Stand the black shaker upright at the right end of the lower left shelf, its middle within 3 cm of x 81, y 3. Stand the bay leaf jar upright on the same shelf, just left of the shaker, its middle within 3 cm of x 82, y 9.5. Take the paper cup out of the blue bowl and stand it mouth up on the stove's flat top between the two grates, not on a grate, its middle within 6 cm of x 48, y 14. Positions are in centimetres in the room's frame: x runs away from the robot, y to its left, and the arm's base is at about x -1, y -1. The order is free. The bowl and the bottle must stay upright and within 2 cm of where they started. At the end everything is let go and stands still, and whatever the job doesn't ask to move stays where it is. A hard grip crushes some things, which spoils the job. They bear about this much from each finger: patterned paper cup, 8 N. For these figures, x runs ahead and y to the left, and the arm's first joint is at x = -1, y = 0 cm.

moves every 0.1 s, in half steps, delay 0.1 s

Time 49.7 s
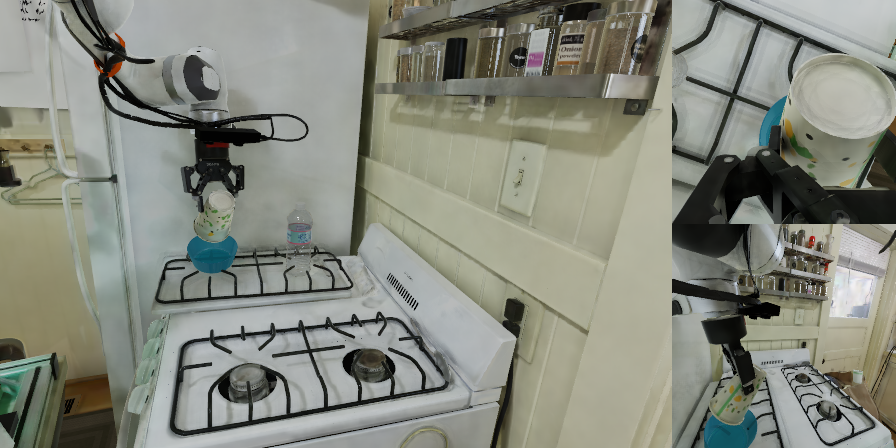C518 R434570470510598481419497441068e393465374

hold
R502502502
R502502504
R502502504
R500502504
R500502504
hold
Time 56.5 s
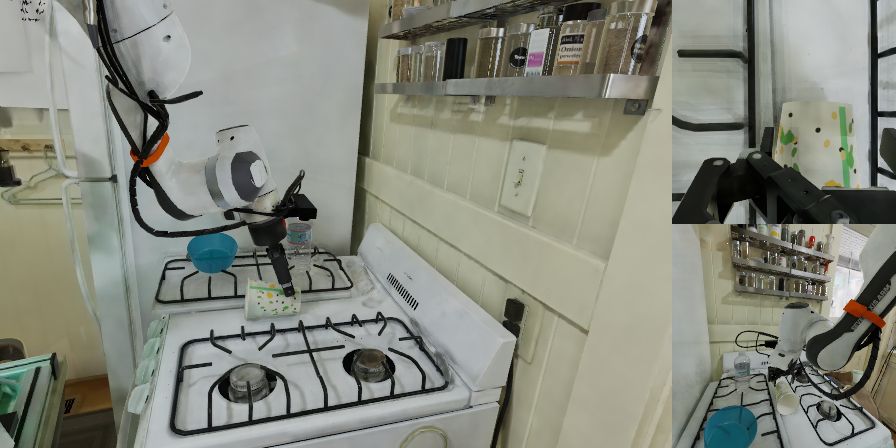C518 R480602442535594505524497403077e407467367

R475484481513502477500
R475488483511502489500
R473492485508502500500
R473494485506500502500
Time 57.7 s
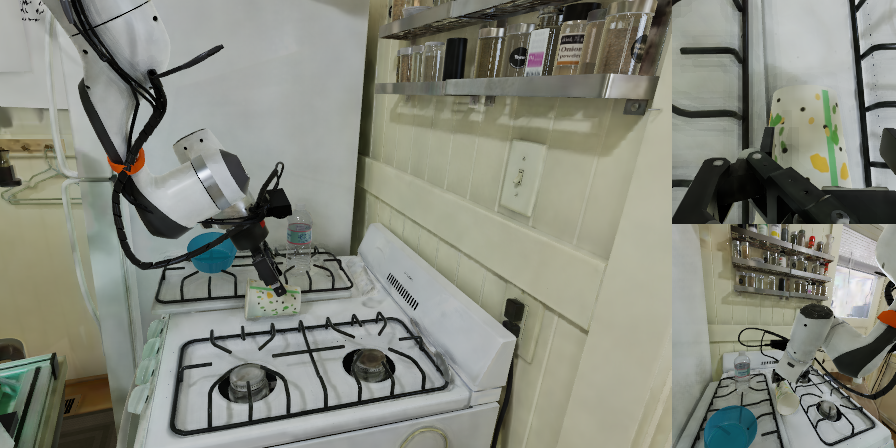C518 R476600439547588511522500402077e402465365

R504504504
R504504504
R504504504
R504504504
R504504504
R504504504
R504504504
R504504504
R504504504
R504504504
R502502504
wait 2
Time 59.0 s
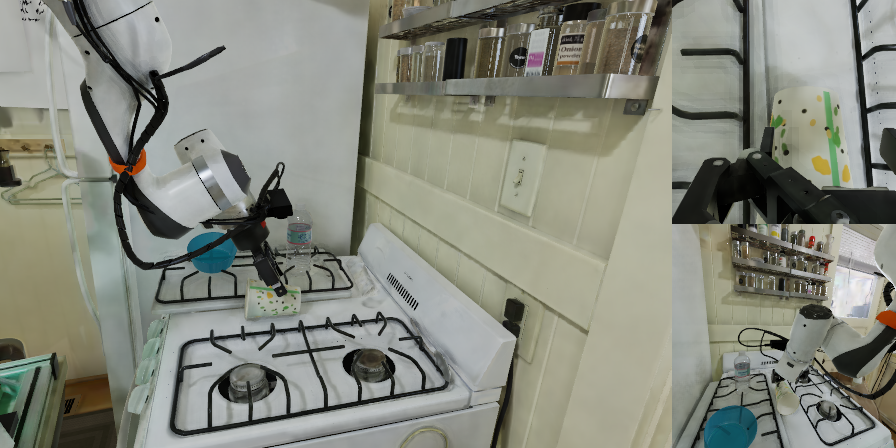C518 R477600439547588511522501402077e402465366

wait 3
R498502504
R496506508
R497508512
R495512516500502500500
R495514518
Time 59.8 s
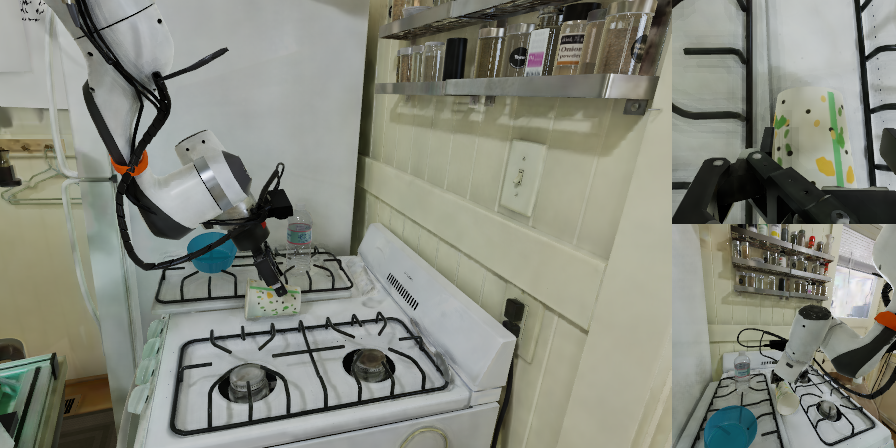C518 R477601440546588511523501403077e403465366

R495516516498506498490
R497516516498506498490
R499512512498504498493
R500512508
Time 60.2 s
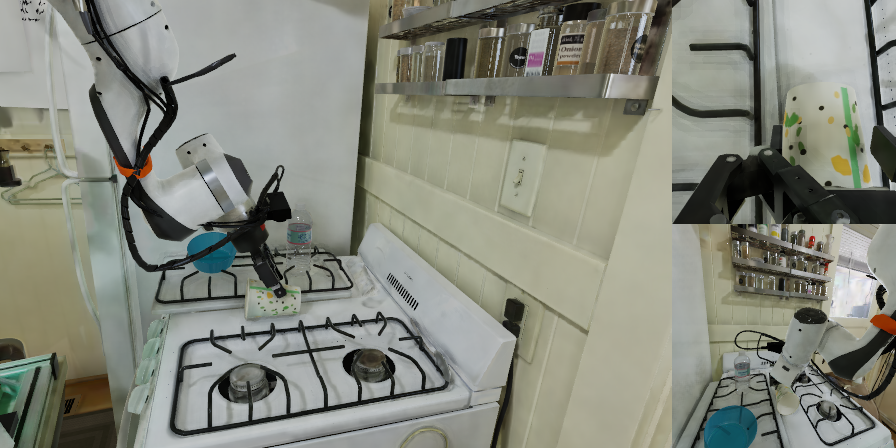C518 R476603443546588511521501402066e404466368

R502512504
R502512502
R500514502
R498516500
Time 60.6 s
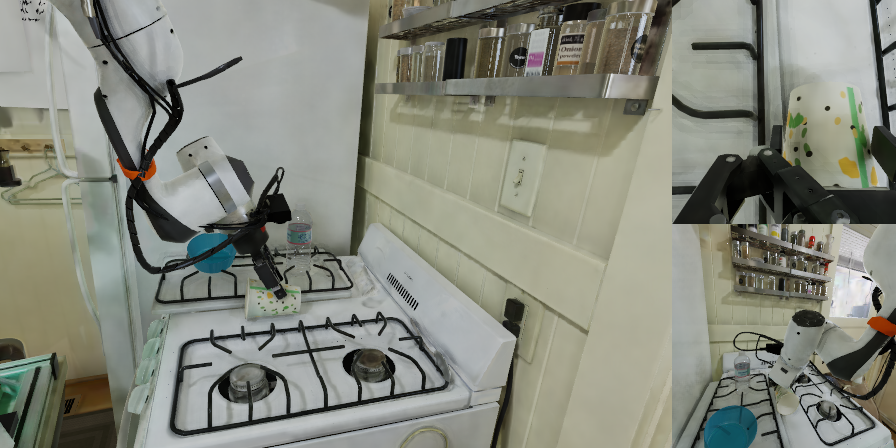C518 R476604443547588511521501402067e406467369

R498516500
R500514500
R502512502
R502512502
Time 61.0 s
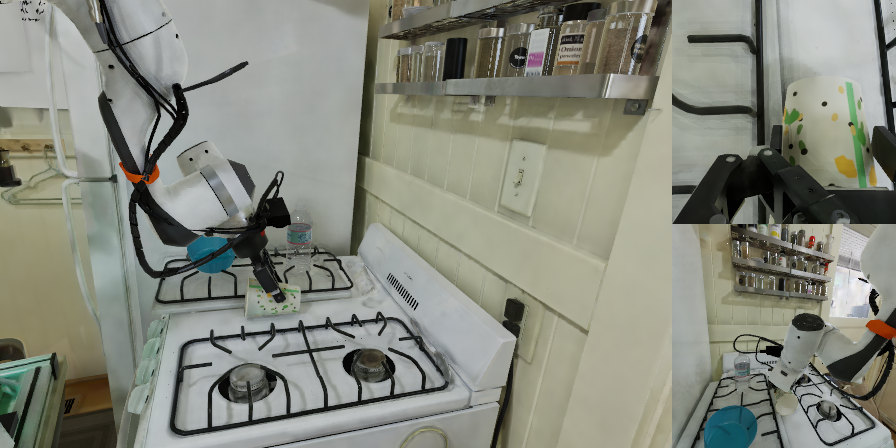C518 R476606443547588511521501402067e407468369

R502514500
R500516500
R500520500
R500522498
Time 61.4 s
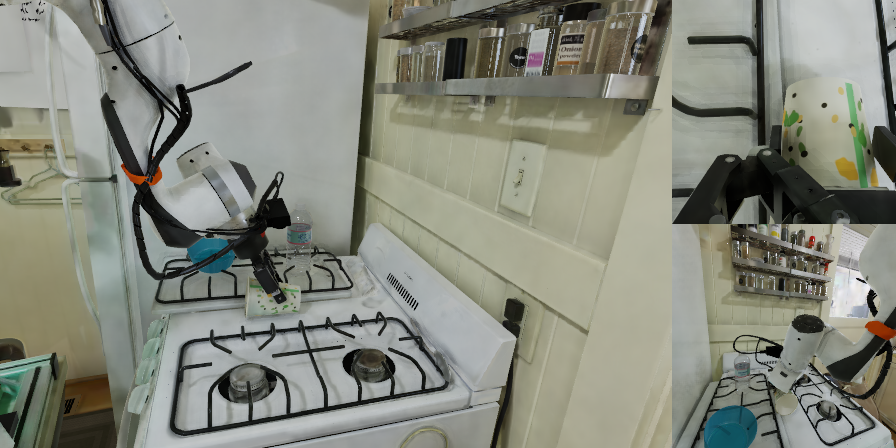C518 R476607443547587511522501402068e408468370

R498524498
R498528498
R500500500500500500500
hold
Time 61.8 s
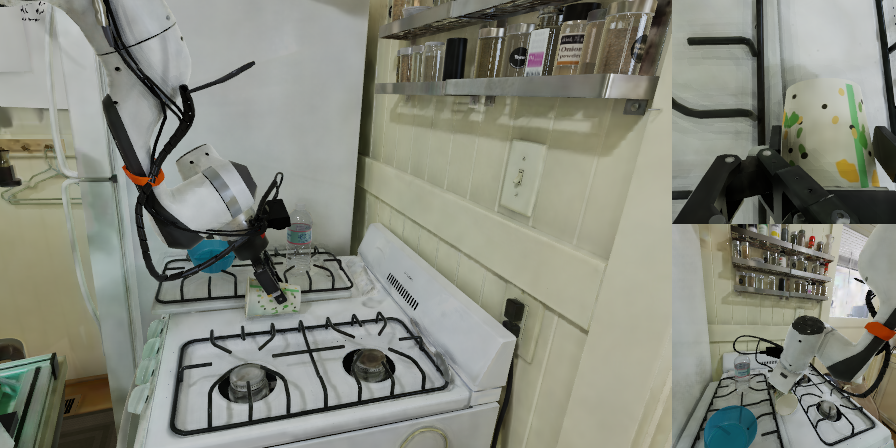C518 R476607443548587511522501402068e408468370

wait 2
R500492500
R500484500
R500458500
R498432498
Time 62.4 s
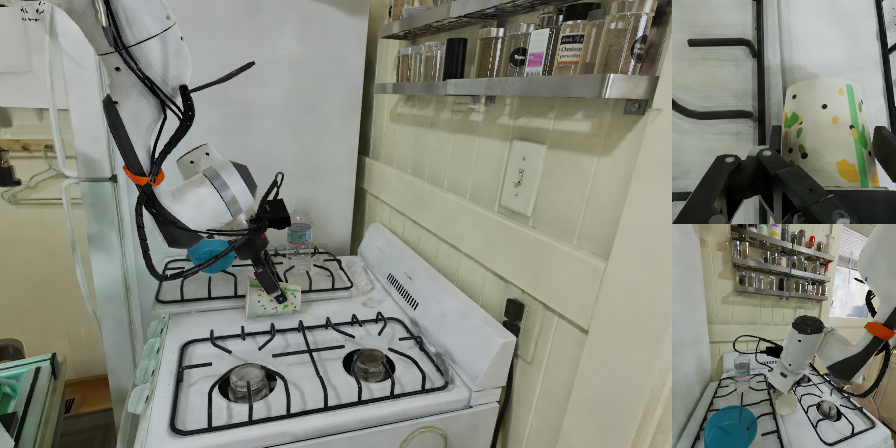C518 R476606443548587511521501402068e408468370

R496434498
R494446492
R487468485
R485486479
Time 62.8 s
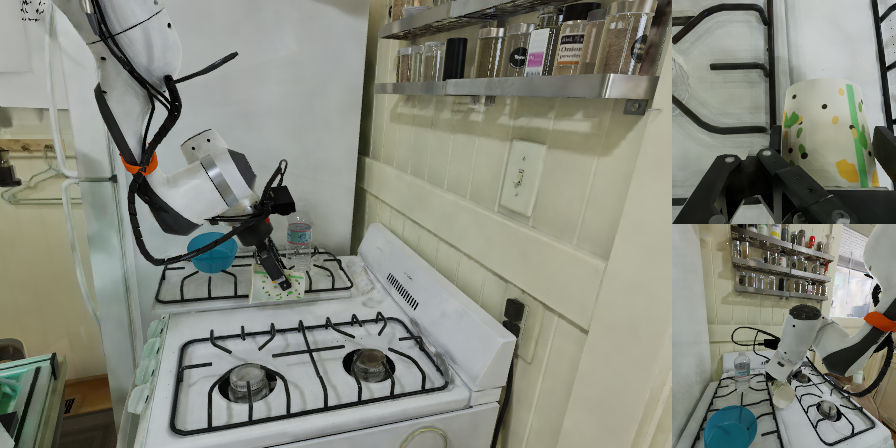C518 R478599446548587512521502402068e404467368

R485492479
R485492481
R489490483
R493490488
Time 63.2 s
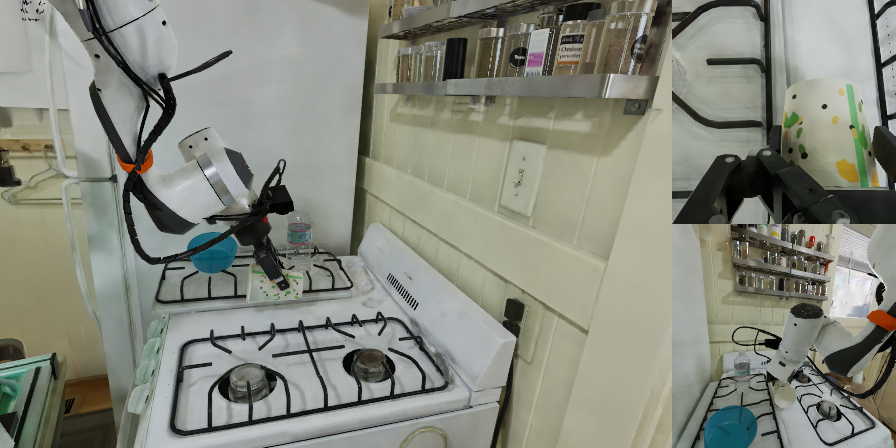C518 R477599445547587512522501402068e403466367

R496492492
R498496498
hold
R502502502
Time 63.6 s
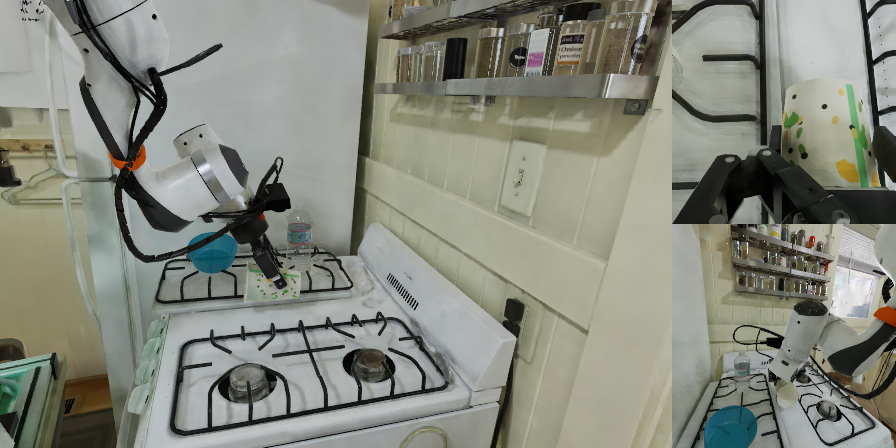C518 R476598443548587511522501402068e401465366

R502504502
R502504502
R502504504
R502504504
R502504504
R502504504
R502504504
R502504504
R502504504
R502504504
R502502504
R504500504
R504500504
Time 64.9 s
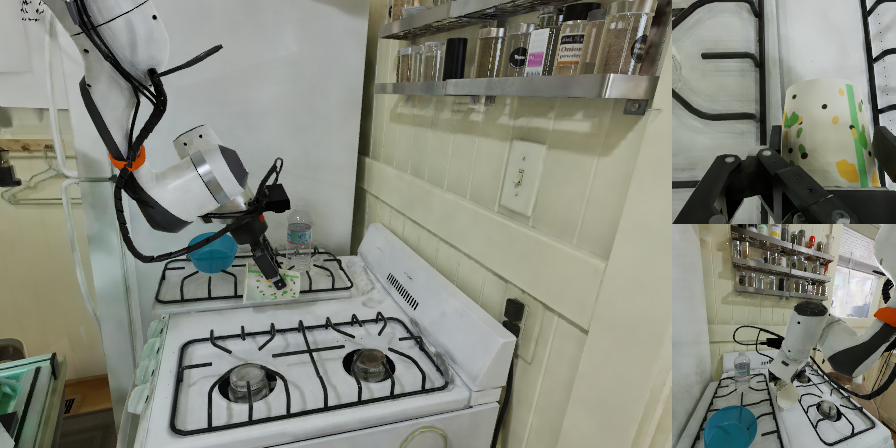C518 R476598443548587511522501402068e401465366

R504500504
hold
hold
hold
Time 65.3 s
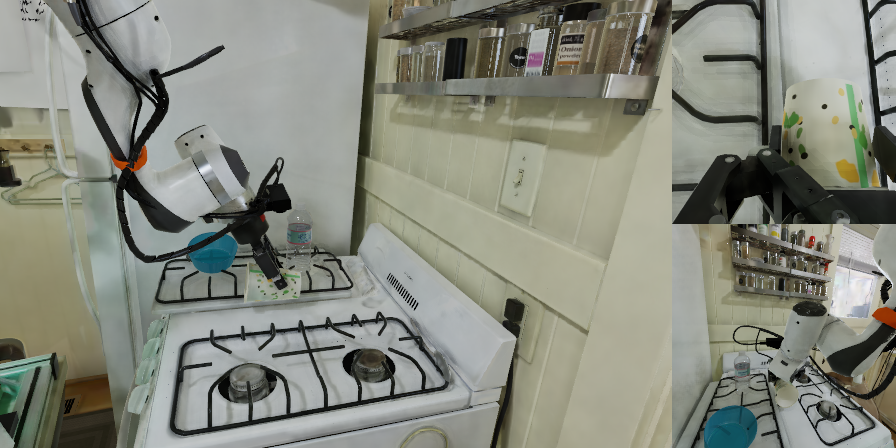C518 R476598443547587511522501402068e402465366

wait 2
R498498496498500510500
R496498494497502522500
R492498490496502536500
R489498489494502544500
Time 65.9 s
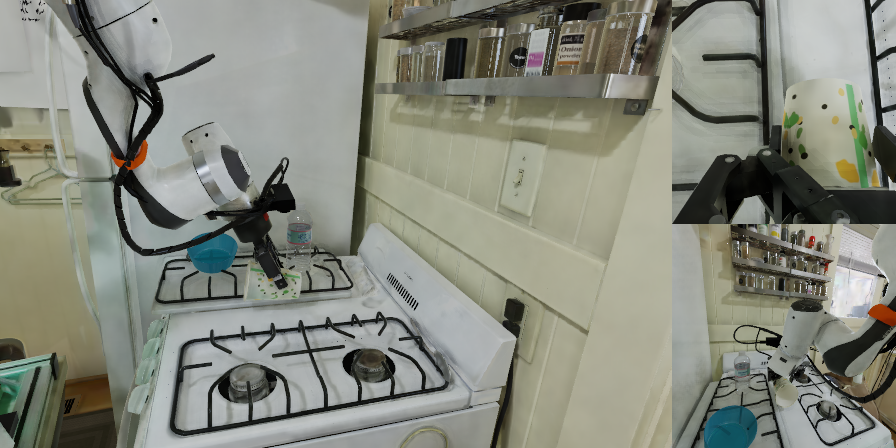C518 R476598444539591510520502402068e402465366

R487498485492502548500
R487496487492502550500
R488494491494502550500
R490496493494502550500
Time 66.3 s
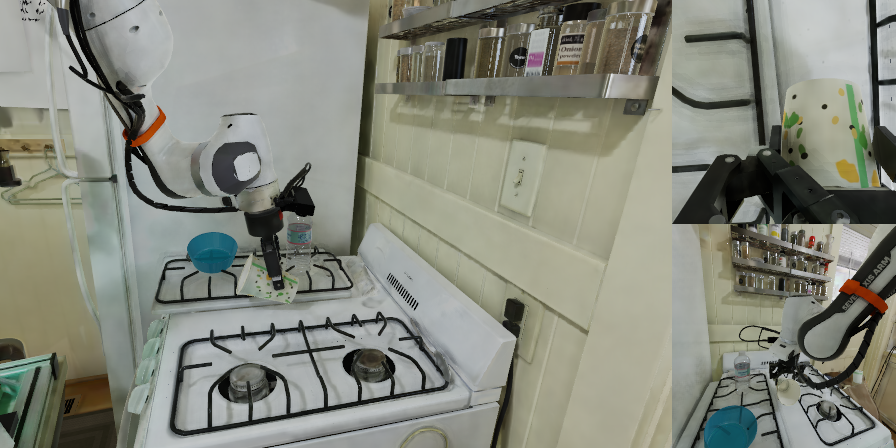C518 R474598441519598506517503401068e402465365

R492502494497502552500
R492506496497502554500
R494508500497502554500
R494510502497502556500
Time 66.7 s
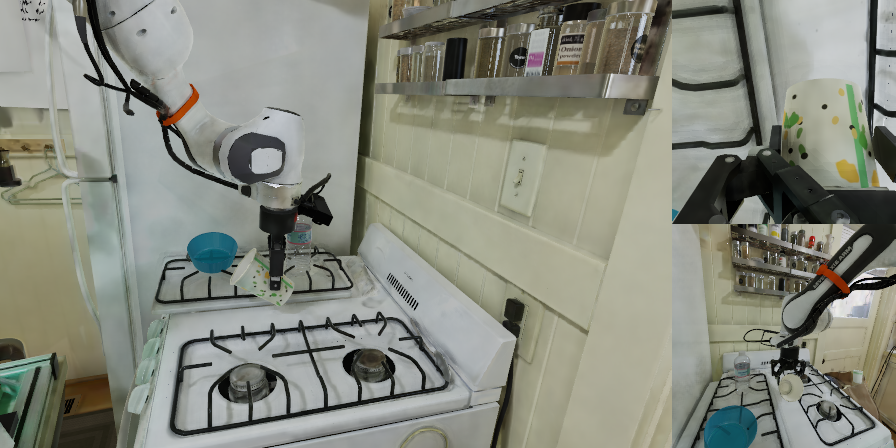C518 R472597439494600502514503401068e408467365

R494512504497504556500
R494512504499504556500
R496514506499506556500
R496514504499506556500
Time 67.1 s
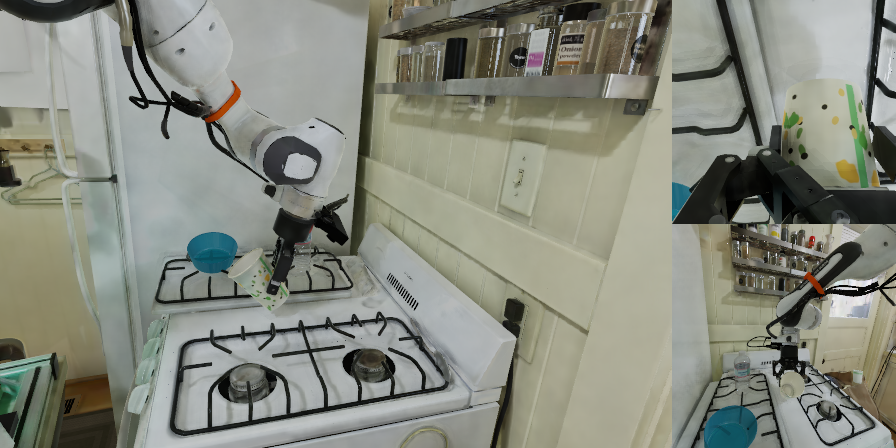C518 R470599437468595499511502401068e419473366

R498516504497506556500
R498518504497504556500
R500518504497504558500e606608501
R500520504499506558500e604618501
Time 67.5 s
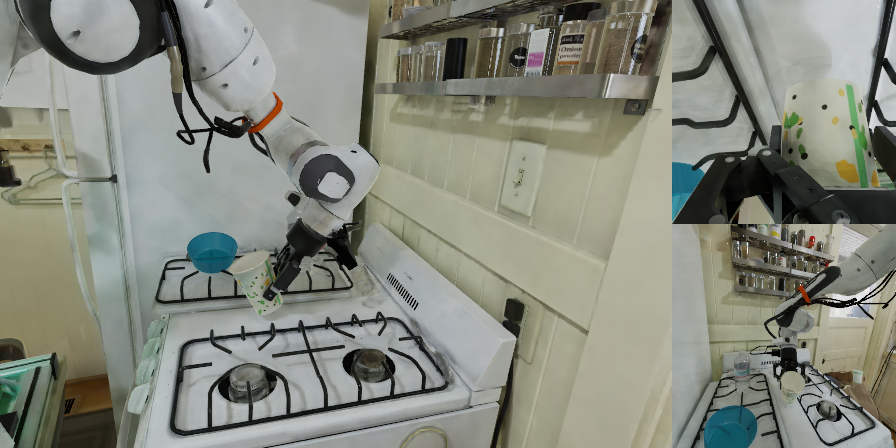C518 R468601436444583497508501400068e432483367

R502518506499508554500
R504516506499508552500
R504514510498508538500
R507512514497506524500
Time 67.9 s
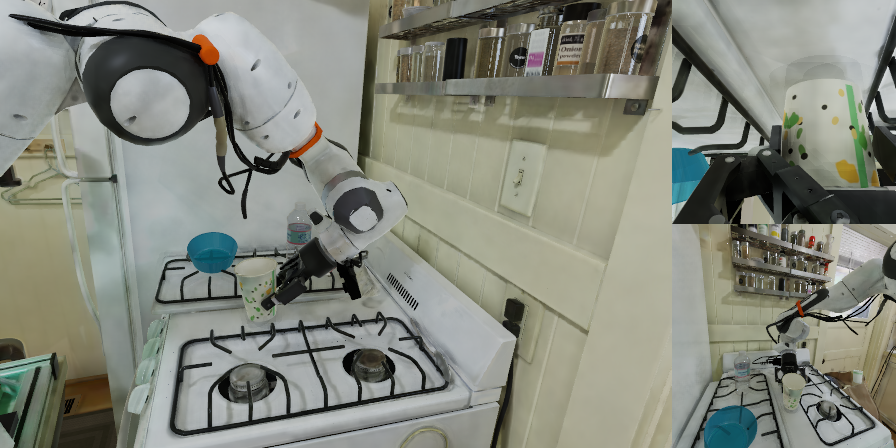C518 R467605434424565497506502400068e444497367

R505510514499504514500
R503504512498504508500
R503498512496502506500e514524495
R500496510e510518496
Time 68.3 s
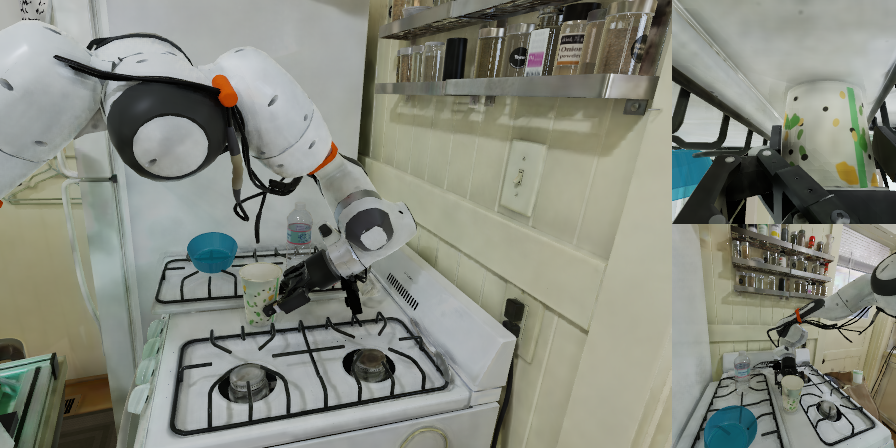C518 R467608435419559498504503400068e448505367

R500494506
R504496500
R504496496
R504494496
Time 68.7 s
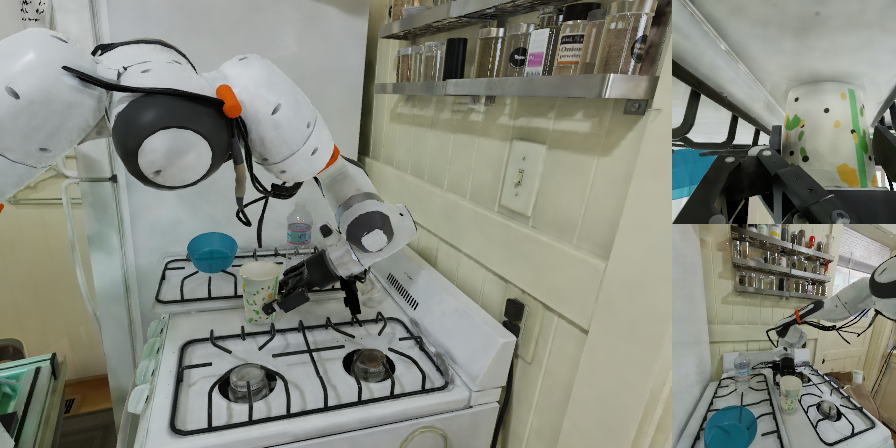C518 R467608436419558499504503400068e449507367

R504496496
R502496498
hold
hold
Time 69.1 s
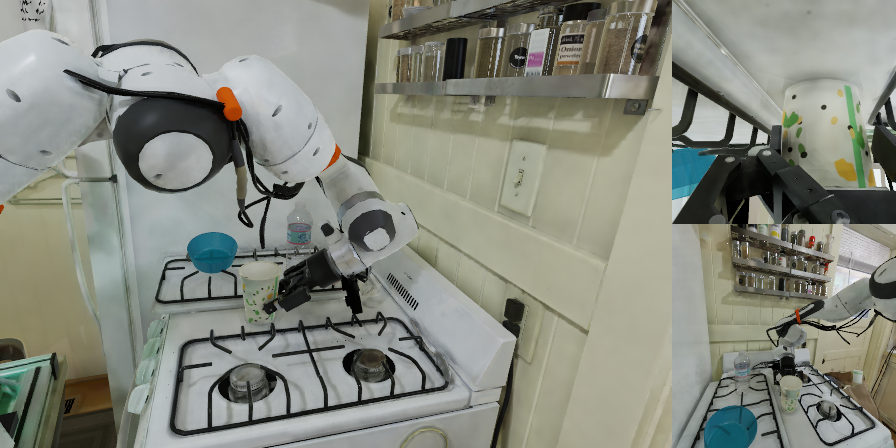C518 R468607436419558498504501400068e449507367

hold
hold
R500502500502500500520
R500500500502500500520
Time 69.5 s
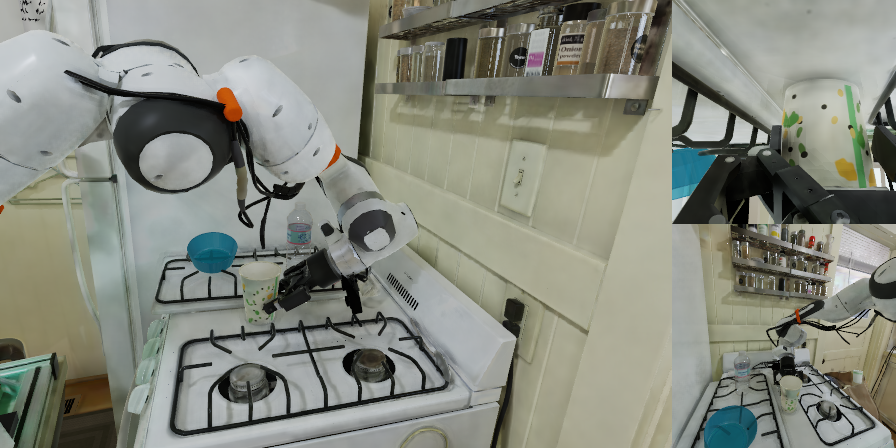C518 R468607436418558498504501400068e449507367

R500500500502500500518
R500500500502500500509
hold
hold
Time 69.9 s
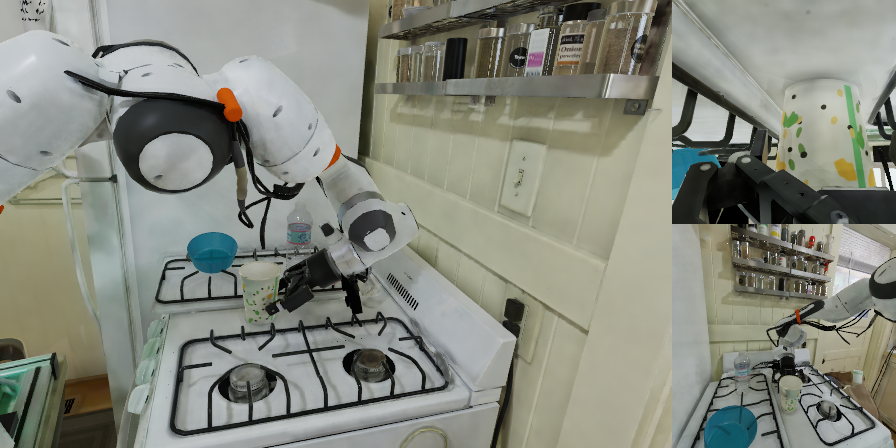C518 R468607436418558498503501400087e449507367

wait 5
R520488501501500488500
R542476502501500478500
R564454501500500462500
R580432498500500452500
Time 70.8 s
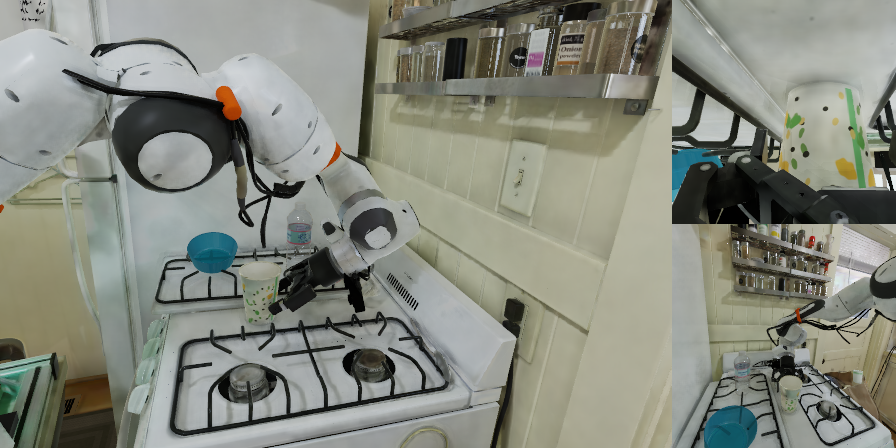C518 R472607437422563499503503400087e448504366

R576404494497498446500
R564386491497498444500
R547376488495500444500
R537376482495500444500
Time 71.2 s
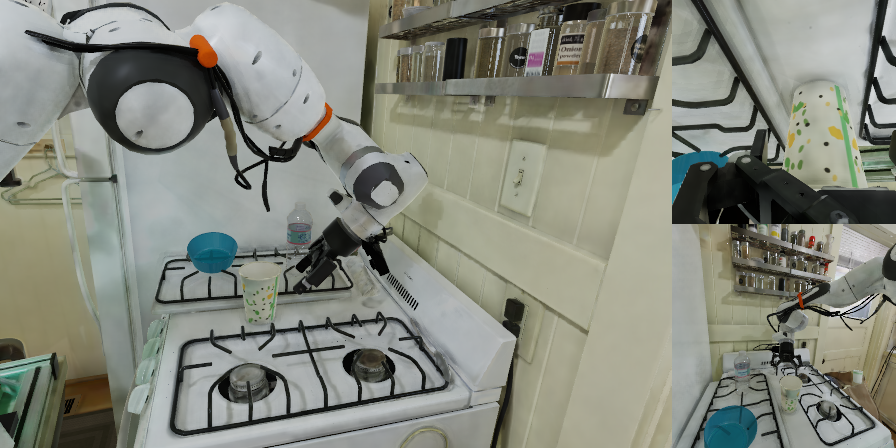C518 R484592439440580501504504400087e441494365

R527392479494502450500
R519410475494504456500
R507446476493504470500
R499476478493504482500
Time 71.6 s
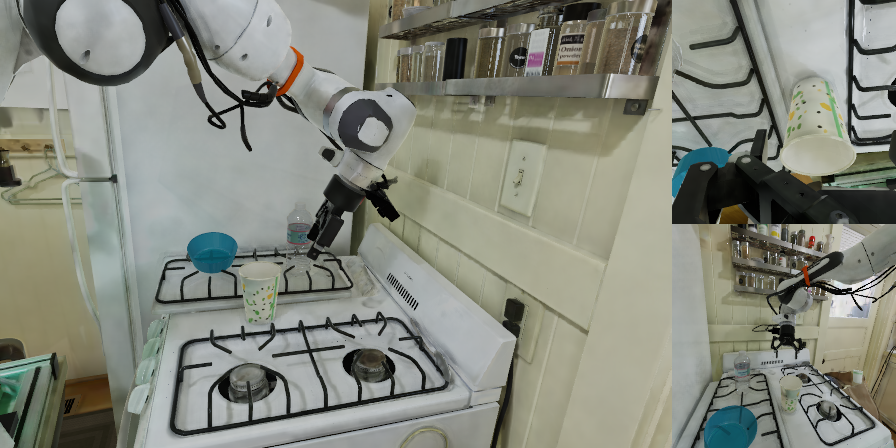C518 R489576439458591501506504400087e432482364

R495498480494504490500
R497508484496506494500
R497508488496506494500
R500504490496506494500
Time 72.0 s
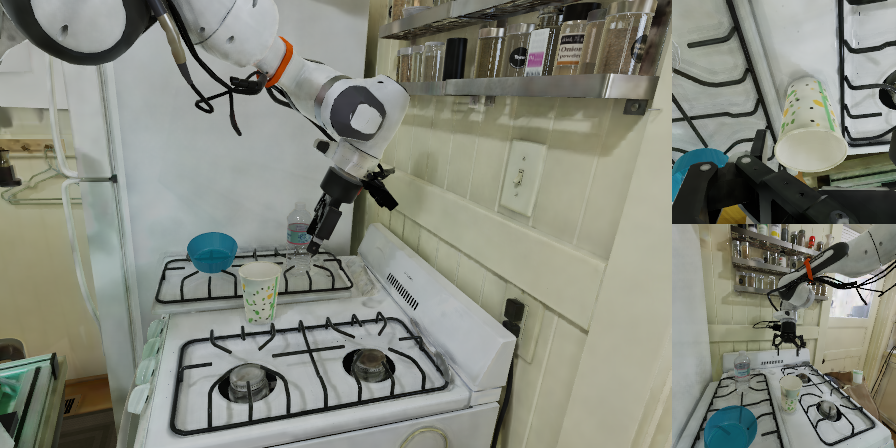C518 R489576438460591500506503400087e429479363

R498498492496504494500
R498494494
R498494494
R500496496
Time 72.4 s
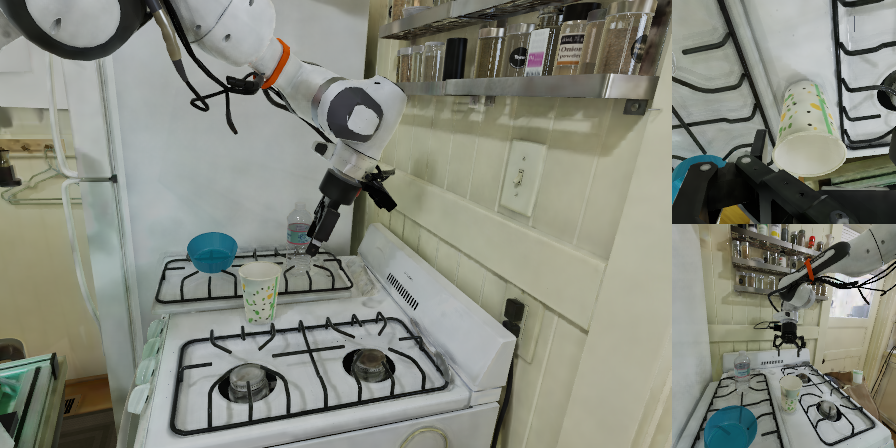C518 R489576437462592499504501400087e428478363

hold
hold
R502504500
R502504502
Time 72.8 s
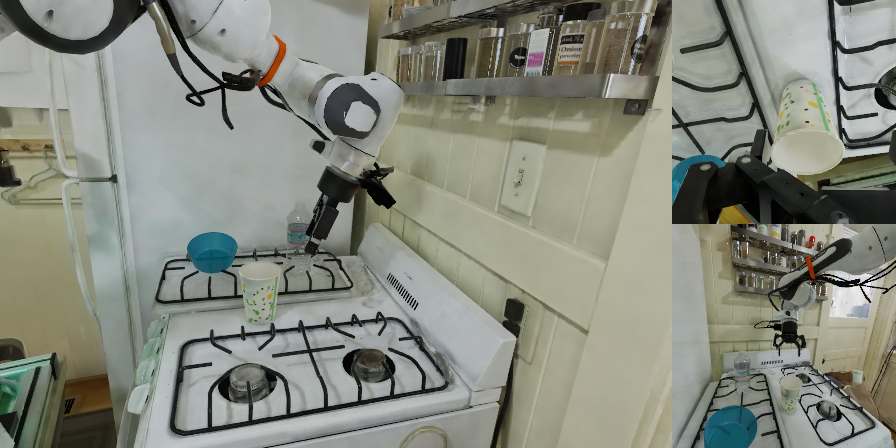C518 R488576436462593499504500400087e427477363

hold
R502502504
R502502504
R502500504
R502500504
R502500504
R502500504
R502500504
R502500504
R502500504
R502500504
R502500504
R502500504
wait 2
